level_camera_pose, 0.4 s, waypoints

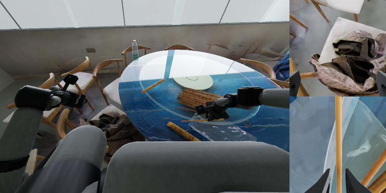R 364 485 296, 0 100 1, -5 -1 100, 17. L -361 386 357, -4 76 65, 96 21 -18, 89. Base. Camera 549, 0 72 70, 100 0 0
R591621324500600501495499600017 L410596339496576565596521482089 B500500500

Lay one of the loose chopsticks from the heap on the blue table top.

R591623324500600500495500600018
